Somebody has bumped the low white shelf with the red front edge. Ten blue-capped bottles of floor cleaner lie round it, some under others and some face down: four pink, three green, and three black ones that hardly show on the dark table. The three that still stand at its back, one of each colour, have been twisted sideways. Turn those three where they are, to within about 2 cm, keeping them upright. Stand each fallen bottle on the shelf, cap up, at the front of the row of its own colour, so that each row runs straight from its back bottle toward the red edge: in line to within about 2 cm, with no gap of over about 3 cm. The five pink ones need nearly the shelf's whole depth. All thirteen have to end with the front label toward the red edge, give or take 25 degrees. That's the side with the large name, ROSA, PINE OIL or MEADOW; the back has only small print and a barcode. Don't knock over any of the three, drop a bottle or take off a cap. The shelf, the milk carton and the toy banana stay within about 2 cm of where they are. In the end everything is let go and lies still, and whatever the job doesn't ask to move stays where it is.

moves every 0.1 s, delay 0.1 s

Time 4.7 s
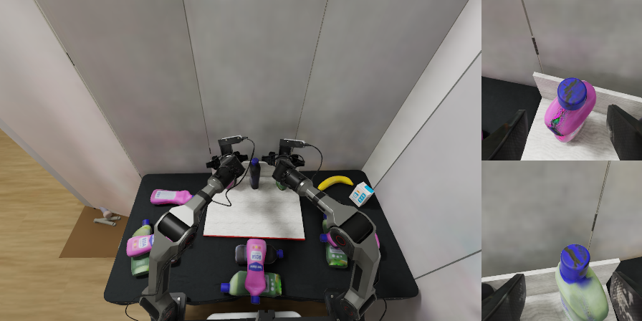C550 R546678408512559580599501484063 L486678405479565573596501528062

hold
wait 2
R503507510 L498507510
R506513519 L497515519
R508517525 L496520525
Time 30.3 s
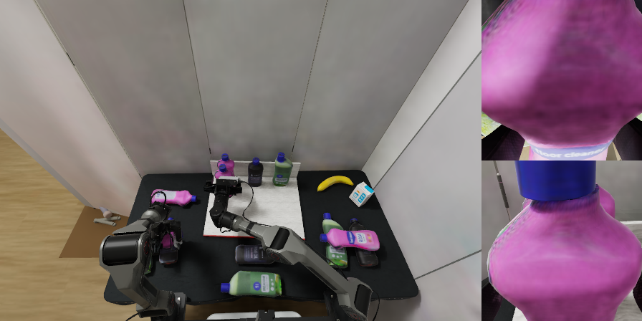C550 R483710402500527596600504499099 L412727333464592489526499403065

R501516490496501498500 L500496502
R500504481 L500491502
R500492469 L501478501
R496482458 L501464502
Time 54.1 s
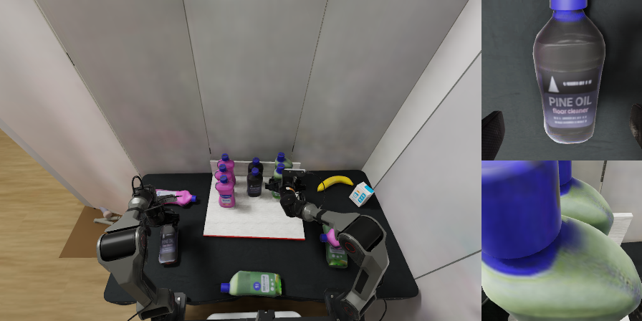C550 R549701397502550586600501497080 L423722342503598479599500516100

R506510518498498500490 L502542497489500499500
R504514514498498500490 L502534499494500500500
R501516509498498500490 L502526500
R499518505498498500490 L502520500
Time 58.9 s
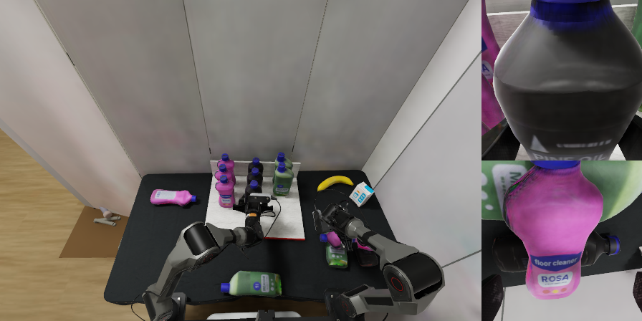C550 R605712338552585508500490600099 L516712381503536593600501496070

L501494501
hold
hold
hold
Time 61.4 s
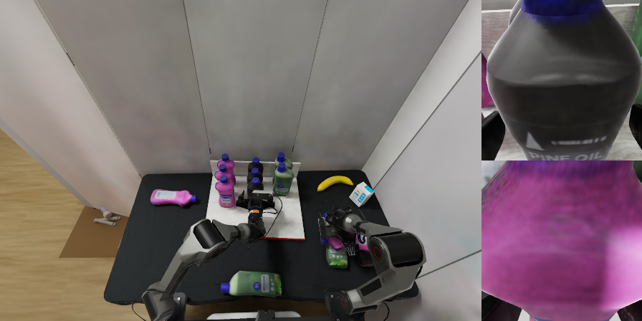C550 R614728336551586494507503600065 L518719388504535594600500496099

R500477500500500499490 L497494474
R500464501 L499485462
R482459508509506501490 L494476457501503497500
R462461514517513505490 L488473458499505495500
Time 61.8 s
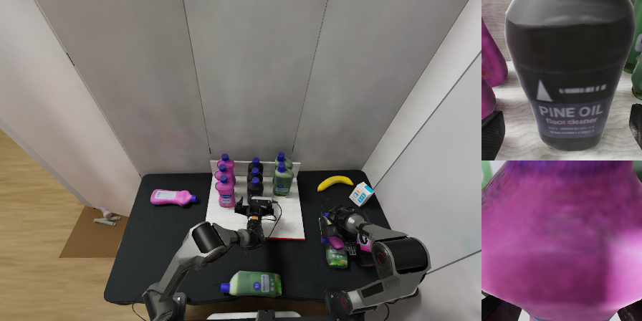C550 R612722335549587493509502600065 L517719377505538592600502494099

R439468521524519509490 L471469465496508493500
R425472524527522512490 L460466470493511492500
R419473525527522514490 L452464475491513491500
R417473525526521515490 L445464481492512492500
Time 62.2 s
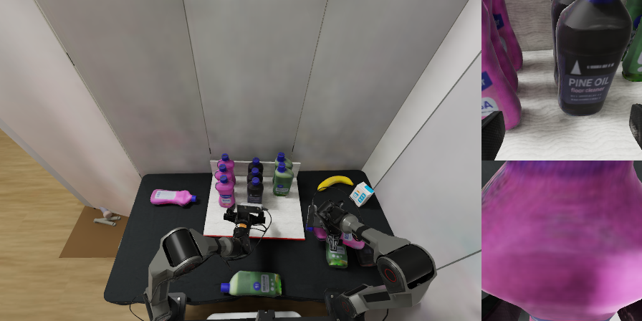C550 R589716340537593507531480593065 L504709365516545588599493486099

R416475524525520516490 L441465483493511493500
R416477524524519516490 L440466482494510494500
R415479524524518517490 L440466481495508496500
R413479525525518519490 L440466479496506497500
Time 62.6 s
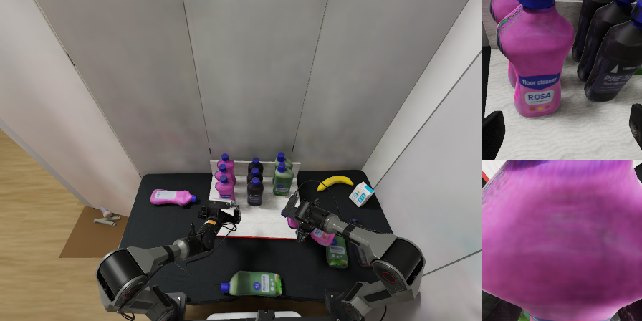C550 R562711345524594523556468577065 L482698359528550582596482478099

R411478527526517520490 L439464476496502501500
R410477529527516521490 L438464473495498504500
R409476529527516522490 L437462469494493508500
R409475528527515523490 L435459468493488511500
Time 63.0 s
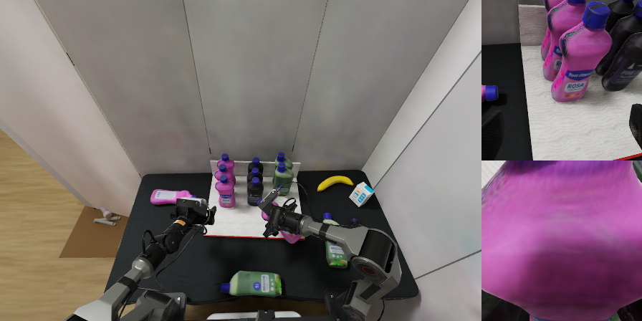C550 R534710351512590541576465554065 L462686350527555579596482480099

R409475528528515524490 L439458470495486513500
R408474528529515525490 L446460470496485512500
R410475527530515527490 L457467475497487510500
R413476526531515528490 L464472478497488508500
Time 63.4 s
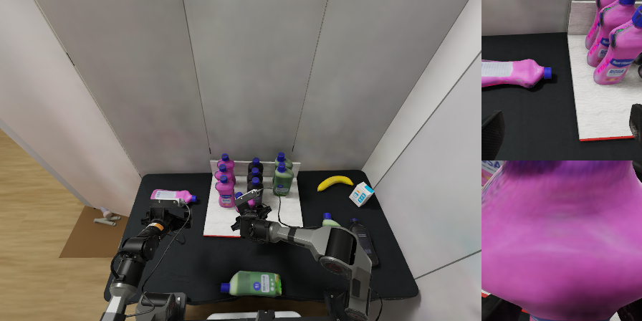C550 R506710358502578562592474530065 L444674341507563577600494497099

R427478524529513526490 L476479486499492506500
R440478521526512524490 L486484491500495504500
R458477518522510519490 L493489496502498502500
R468475516520509517490 L496491499503499501500
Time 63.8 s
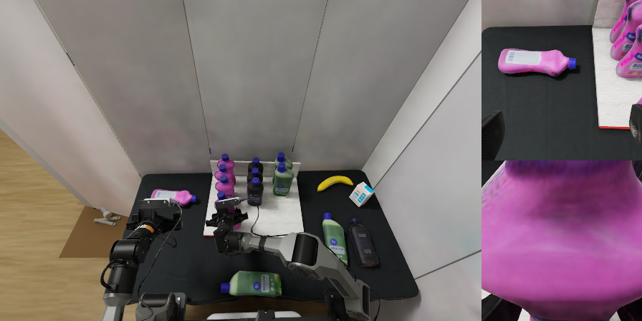C550 R486714364496562578599491512065 L438671337498566575600498504099

R479472511516506512490 L498491500503500501500
R486472505511503508490 L500491500
R491472502508500505490 L500491500
R492472501507499503490 L500491500
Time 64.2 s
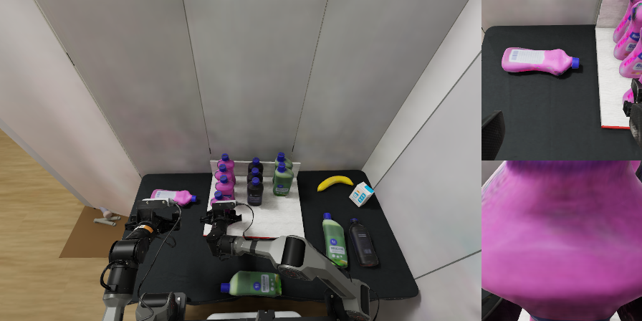C550 R482715366496556583600498506065 L437671337498566575600498504099

R492472501507499503490 L500492500
R492472501507499503490 L500495500
R494474501506499503490 L500498500
R497479501504500502490
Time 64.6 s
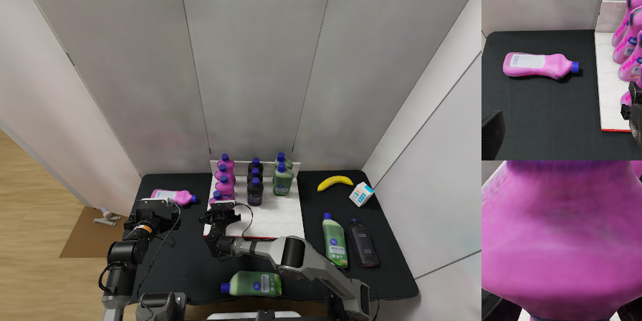C550 R480712366494553585600499507065 L437669337498564577600499504099

R500485501502500502490
R501489501
R501494501
hold
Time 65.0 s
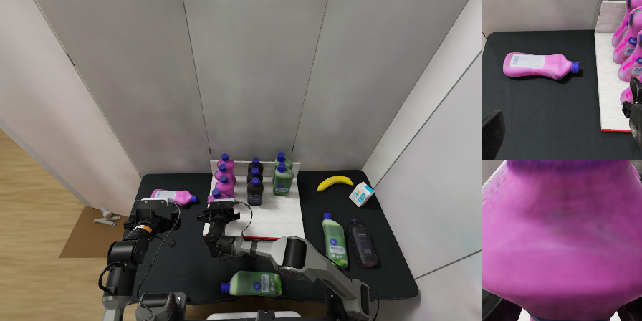C550 R480708366494551586600501507065 L437669337498564577600499504099

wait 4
R503505506
R505509511
R506512514499500501490
R508514518498499501490
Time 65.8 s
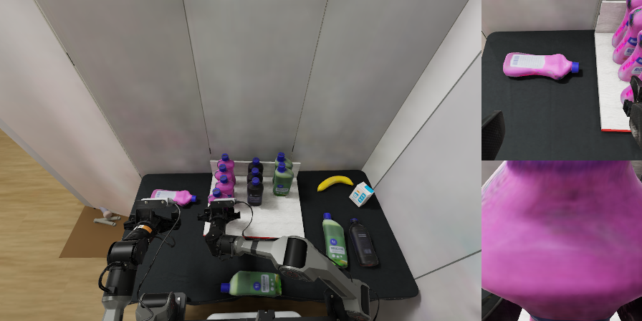C550 R481709368493551586600501507065 L437669337498564577600499504099

R507515515
R505516512498499501490
R502515507
R498516502
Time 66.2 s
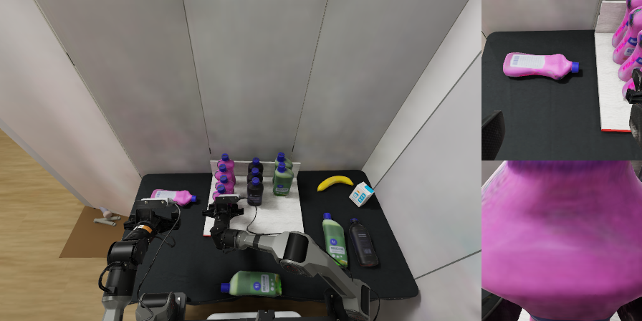C550 R484712373493552585600503506065 L437669337498564577600499504099

R497519500498498499536
R498521499497498498536
R499519499497499498529
R500522497496499498509
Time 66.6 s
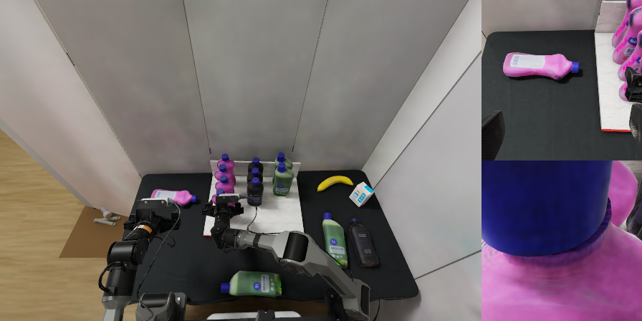C550 R483711374492550586600504507099 L437669337498564577600499504099

R500524497496499498500
R501525497495500498500
R501525493495500498500
R501524490495500498500
